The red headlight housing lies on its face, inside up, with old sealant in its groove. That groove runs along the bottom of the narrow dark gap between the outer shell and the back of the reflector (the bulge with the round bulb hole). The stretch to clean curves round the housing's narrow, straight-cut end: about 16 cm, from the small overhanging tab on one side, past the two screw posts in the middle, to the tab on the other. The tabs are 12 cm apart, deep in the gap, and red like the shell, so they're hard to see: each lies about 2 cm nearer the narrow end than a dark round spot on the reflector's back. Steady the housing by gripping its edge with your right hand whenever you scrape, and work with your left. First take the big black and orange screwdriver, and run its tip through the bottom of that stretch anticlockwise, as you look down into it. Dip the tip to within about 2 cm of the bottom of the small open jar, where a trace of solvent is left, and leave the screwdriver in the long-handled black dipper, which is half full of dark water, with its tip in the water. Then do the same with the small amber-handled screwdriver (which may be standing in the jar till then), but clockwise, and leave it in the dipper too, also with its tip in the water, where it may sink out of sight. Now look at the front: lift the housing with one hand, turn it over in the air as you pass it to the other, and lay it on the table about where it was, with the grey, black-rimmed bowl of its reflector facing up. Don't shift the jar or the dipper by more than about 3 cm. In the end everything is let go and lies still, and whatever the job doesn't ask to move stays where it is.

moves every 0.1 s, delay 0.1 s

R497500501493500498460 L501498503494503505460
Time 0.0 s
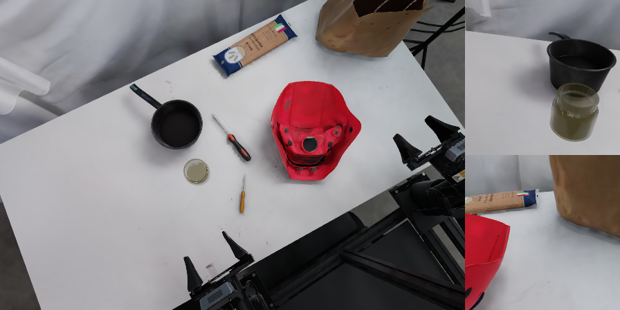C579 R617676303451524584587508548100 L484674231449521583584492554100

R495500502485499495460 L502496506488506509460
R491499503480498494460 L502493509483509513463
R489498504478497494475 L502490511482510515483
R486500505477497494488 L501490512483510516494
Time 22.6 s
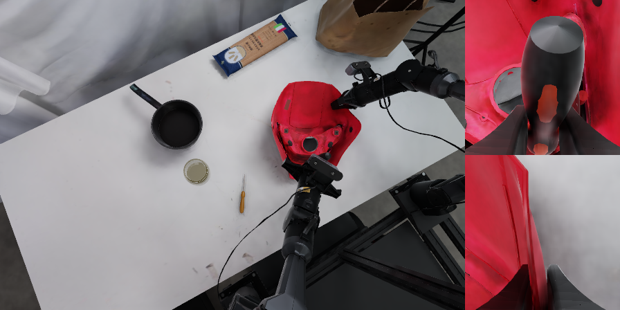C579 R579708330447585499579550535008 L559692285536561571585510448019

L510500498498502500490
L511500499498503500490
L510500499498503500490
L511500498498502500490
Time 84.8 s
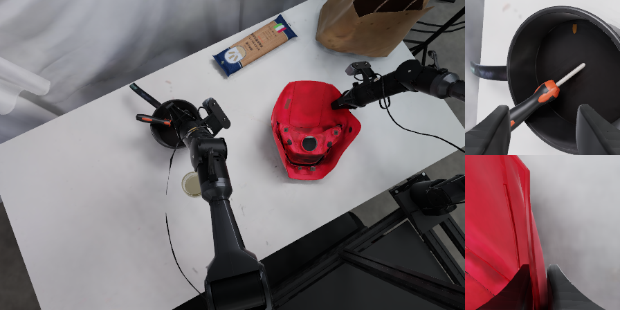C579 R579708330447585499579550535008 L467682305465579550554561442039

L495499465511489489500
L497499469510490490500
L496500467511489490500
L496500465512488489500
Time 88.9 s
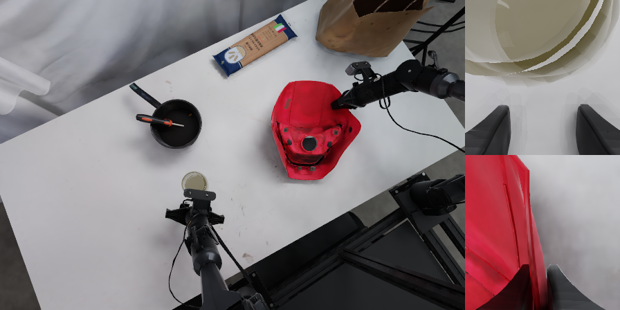C579 R579708330447585499579550535008 L470720255478590537595529487039

L502500513
L503500513
L504501511
L504501511499500498500
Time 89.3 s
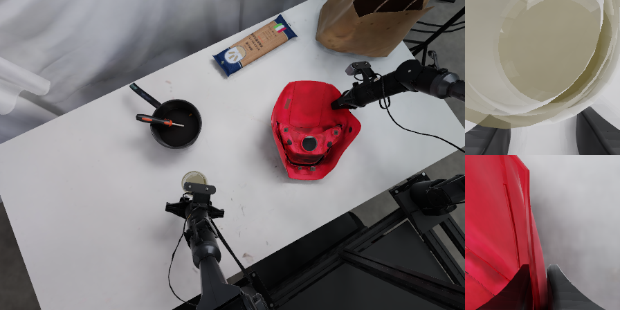C579 R579708330447585499579550535008 L470720260479590538595528487039

L503501512500500498500
L503500513
L502500508
L502500507
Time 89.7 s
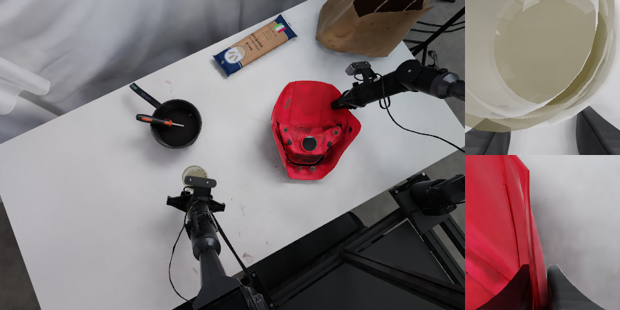C579 R579708330447585499579550535008 L471720264480590538595527487039

L502501506
L502501507499500498500
L502500508
L502500508
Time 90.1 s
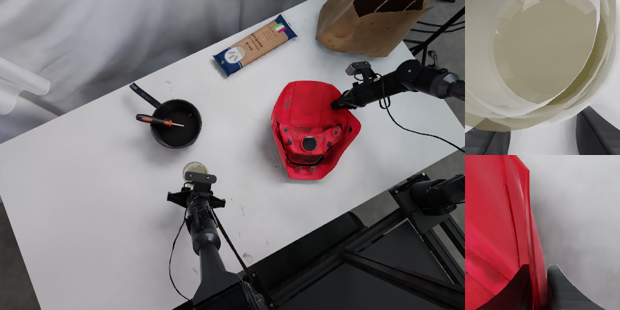C579 R579708330447585499579550535008 L471720267481590538596526487039

L502500507
L502500505
L501500502
hold
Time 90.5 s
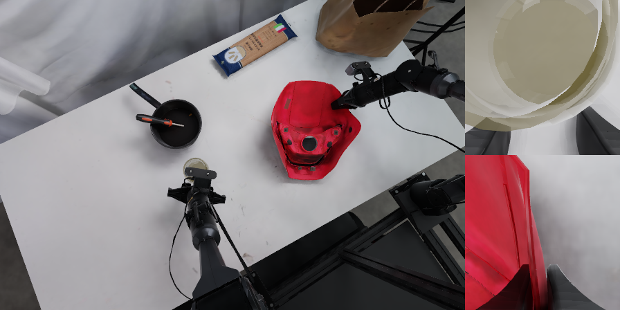C579 R579708330447585499579550535008 L471720270481590539596525487039

hold
hold
hold
hold
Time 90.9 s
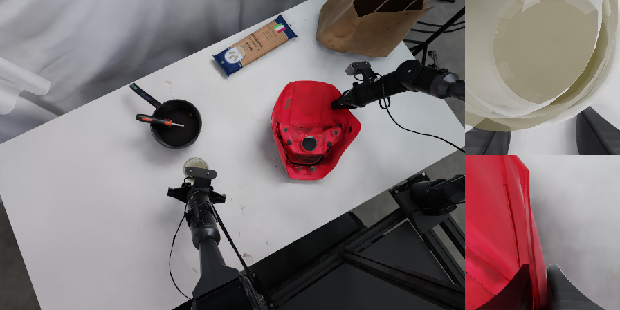C579 R579708330447585499579550535008 L471720270481590538596525487039

hold
hold
L498491488503497500500
L495481478505494501500
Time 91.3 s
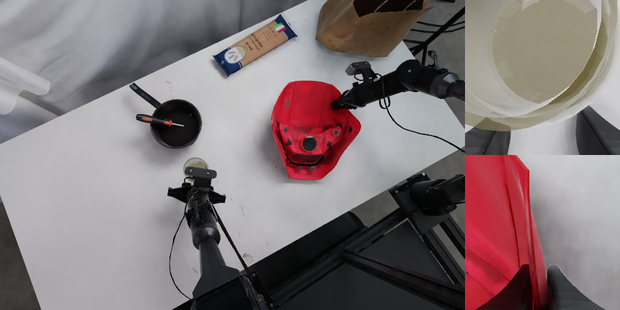C579 R579708330447585499579550535008 L472720269482591538596525487039

L494470474509492503500
L494463477513491504500
L496472486511493503500
L497470491513493504500
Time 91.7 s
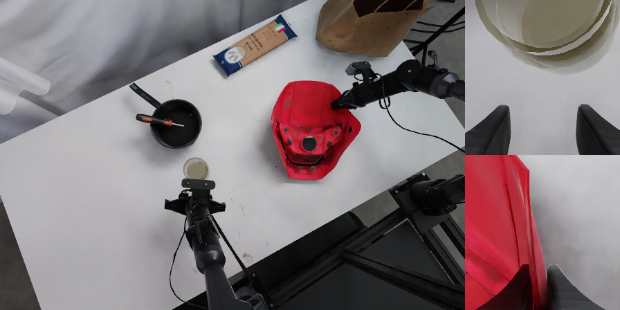C579 R579708330447585499579550535008 L470709262475585546596529497039

L498465492516492504500
L498469493514493503500
L500468497515491500500
L503466500516490497500
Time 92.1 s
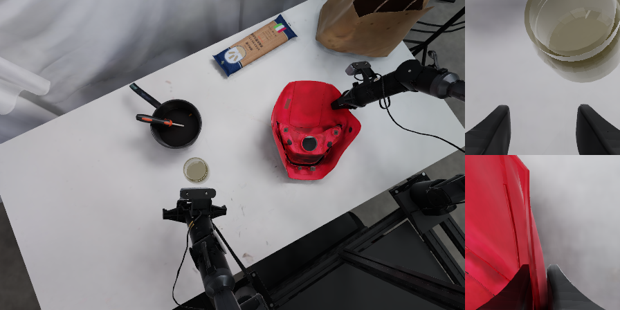C579 R579708330447585499579550535008 L470700261470578555594532506039

R499483500 L506463505517487492500
R498466500500500501493 L509464510517486488500
R500456497498502503493 L512465513515486485500
R501454493495505505493 L512463515515486484500
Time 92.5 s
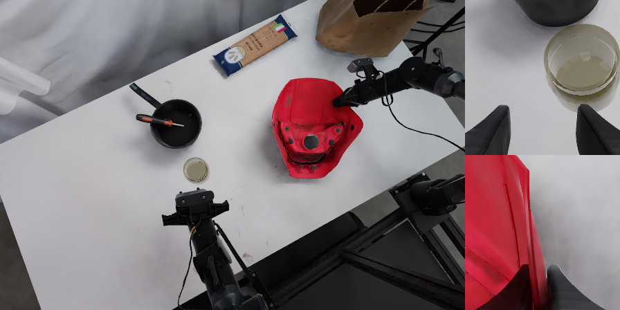C579 R579702331447585501579549537008 L472689263468570564595522523039

R502461485492508509493 L513462514515487483500
R503467482491510512493 L515462512515488483500
R502473482491512516493 L521464512514491483500
R499476481490513518493 L526465513513493482500
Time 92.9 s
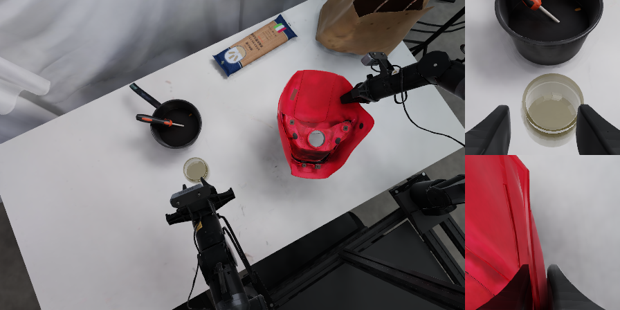C579 R580690327440580502577557530008 L477677268471565570592500538039

R498482486492510515493 L520474510509496487500
R498482490493510514493 L524477509507499489500
R498482491493510514493 L530478509507502489500
R499481491493511515493 L535477510507503488500
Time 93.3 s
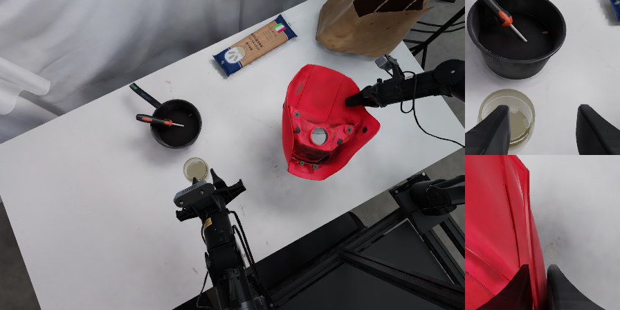C579 R581685323429570506570570517008 L486668272479562576589481540039

R499480491494511516493 L537477509507503488500
R499480492494510516493 L539477507506504488500
R499480493495510516493 L539477506506504488500
R498483494496507512493 L527482504505503492500
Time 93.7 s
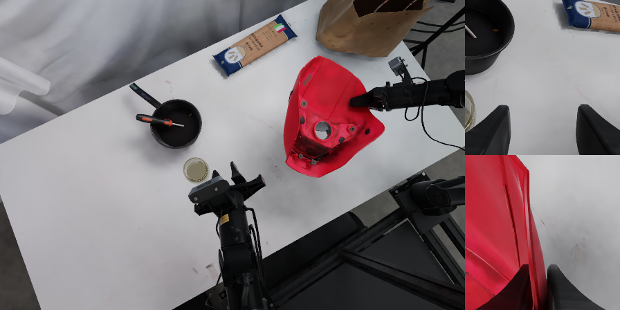C579 R582681322422561512562578508008 L498663275490560579588468536039

R499483495496508512493 L528482501504504492500
R500482496496508513493 L532480500504504490500
R501481496496510515493 L538477499504505489500
R499483496496507513493 L528482499503503491500
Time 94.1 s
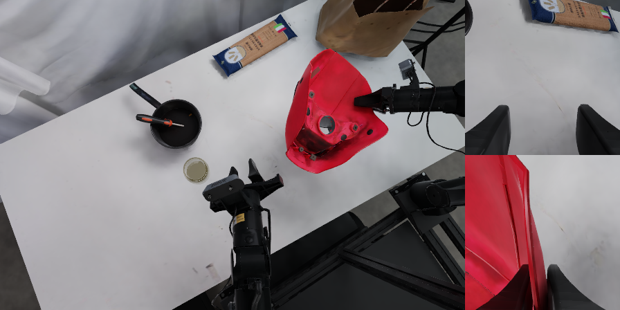C579 R583677321417553520554584501008 L510657276501557582585456529039

R500483497497508513493 L528482497503504491500
R502482497497508514493 L531481495503505490500
R503481497497509515493 L535479494503506489500
R501483498497507513493 L528482495502504490500
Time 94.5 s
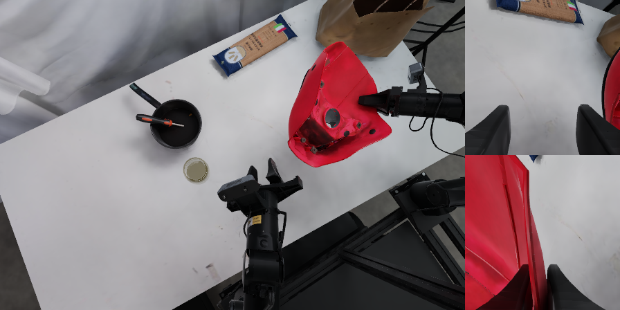C579 R585674320415545528545589496008 L520652275511555583582448524039

R498486498498504510493 L523484494501503491500
R497489498498501508493 L520486493501503492500
R496491498498500506493 L519486493501503493500
R496491497498499506493 L517487494501503494500
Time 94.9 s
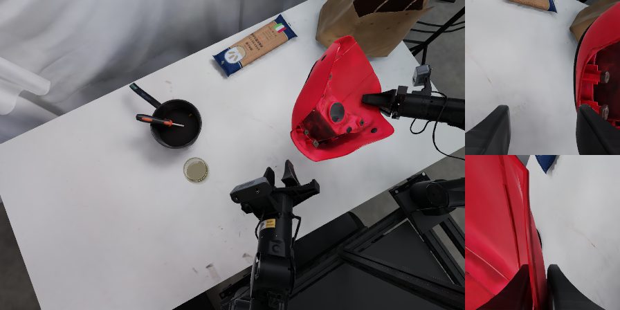C579 R586672321415541531542591494008 L528648273519554582578441521039

R496491497497499506493 L514489495501502494500
R497492497498500505493 L511490496502501495500
R498495498498500503493 L509491496502501496500
R499498500 L508491496502501497500
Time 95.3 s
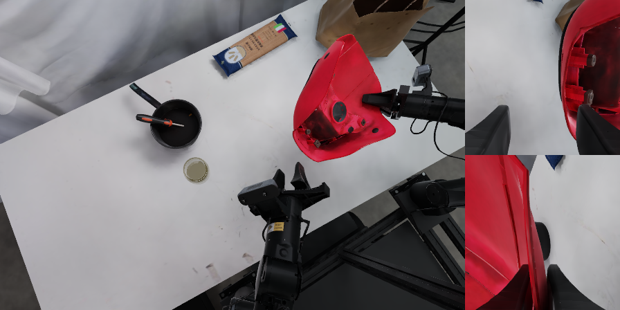C579 R585670320413538530538592493008 L532647272523553581575437520039

L507491497502502497500
L507491497502502498500
L505492498
L503493498
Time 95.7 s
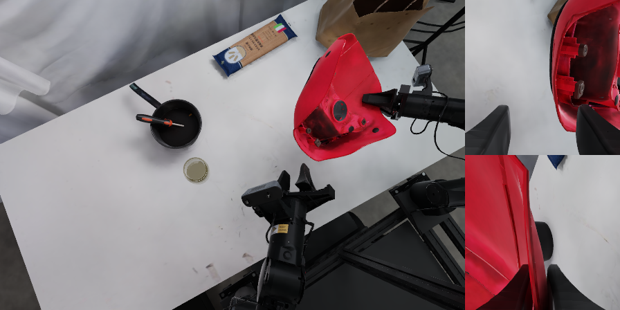C579 R585670320413538530537592492008 L534646271525553581573435519039

L501495499
L500495499
L500495499
L500495499
L500496500
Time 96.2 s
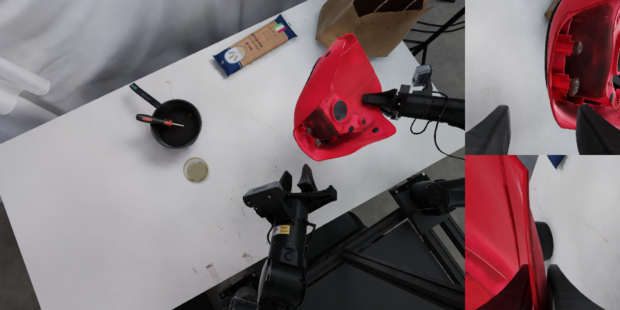C579 R585670320413538530537592492008 L534645271526552581573434519039

L500497500
hold
hold
hold
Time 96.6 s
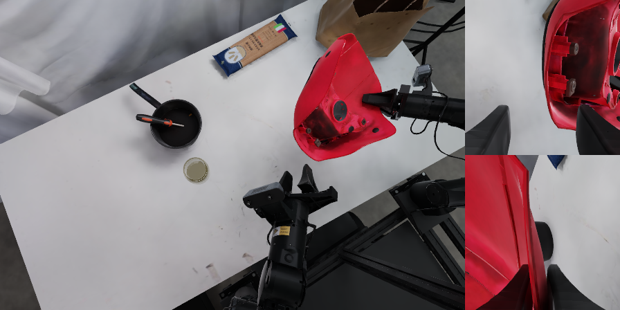C579 R585670320413538530537592492008 L534644271526551582573434518039

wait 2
L503506514
L505511526
L506514531
L506515529
L505513525
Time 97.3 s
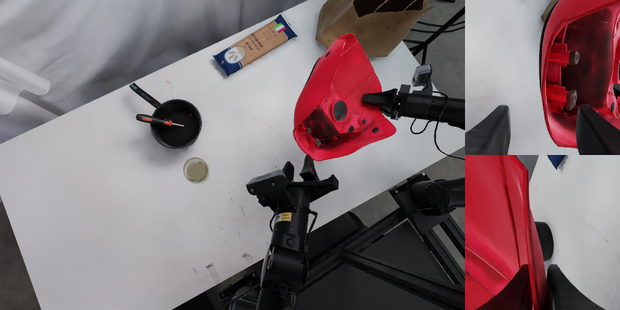C579 R585670320413538530537592492008 L537648278527552581574435517039

L504511521
L503510518
L502507513
L502506511
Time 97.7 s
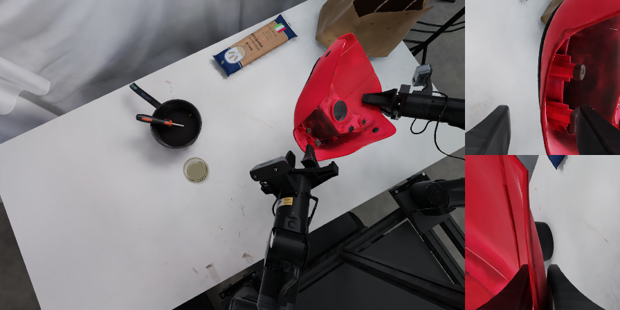C579 R585670320413538530537592492008 L538650283527551582574435517039

L502506510
L502506510
L502507509
L503507509
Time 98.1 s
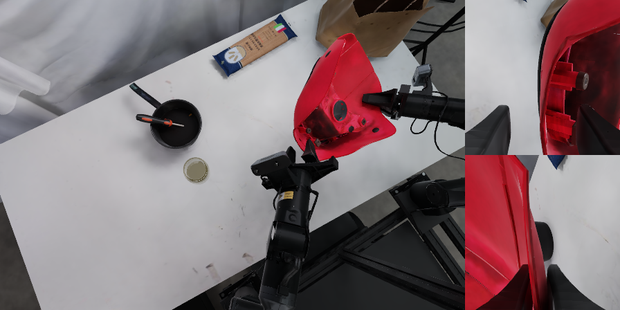C579 R585670320413538530537592492008 L539652286526551582574435517039

L502506508
L502504506
L501503504
L501503503
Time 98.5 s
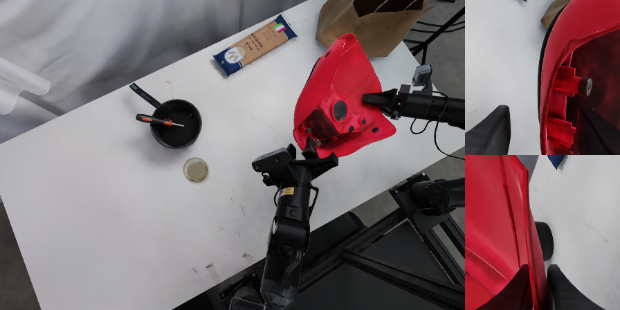C579 R584670320413538530537592492008 L539653287526551582574435517039

L500503502
L500503502499500499460
L500502501499500499460
L500502501499500499476
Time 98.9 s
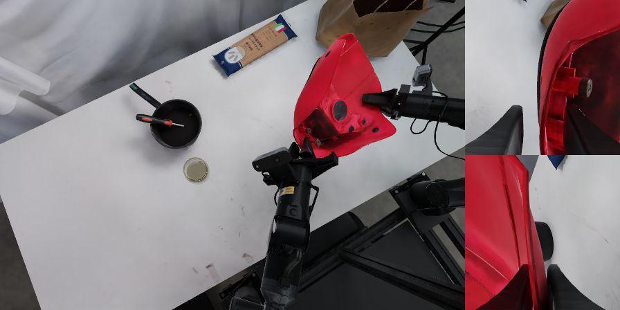C579 R585670320413538530537592492008 L539653288527551582574435517014

hold
hold
hold
hold
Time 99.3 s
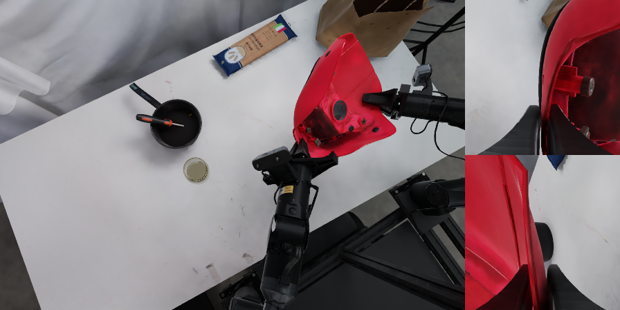C579 R585670320413538531537592492008 L539654288527552581574435517004

hold
hold
hold
R500500500500500500533
R500500500500500500533
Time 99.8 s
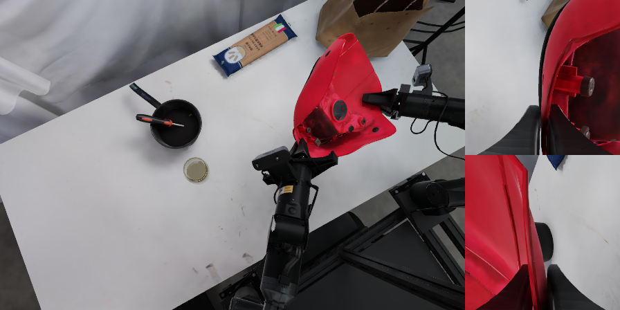C579 R584670320412537530536593491015 L539654288527552581574435518004

R501501500501500499524 L500498500
R502505500501500497505 L499493501503500501497
R503506500501500497500 L499493501504500501497
R503506500501500497500 L499493501503500501497
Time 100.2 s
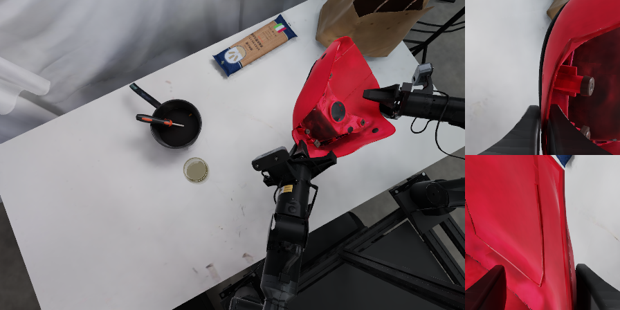C579 R584668320411535530534594491039 L540656288527554580573434520004

R502505500501500497500 L499493501503501501497
R502505500 L500493501
R502505500 L500494501
R515497498501501498500 L500494501
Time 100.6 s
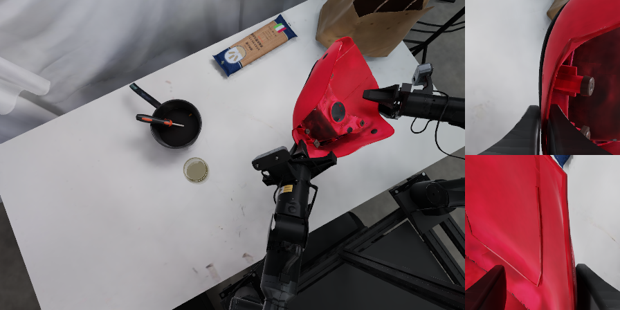C579 R584669320412536530535593492039 L539656288527554580574436519004

R528490495502501498500 L500495501
R525490493 L500495501
R528492493502500497500 L500496501
R533493497503502495500 L500497501
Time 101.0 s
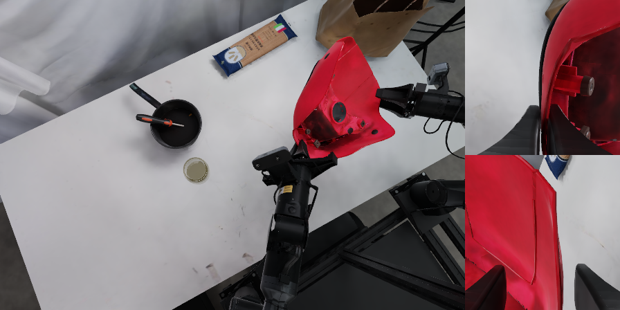C579 R592667320414538534538592494039 L540655287527554580575436518004

R538495506505505492500 L501496503504502505497
R538498512506505490500 L502496505508506510497
R530499512505504491500 L501496506508506511497
R531500513506504491500 L503498505508507513497
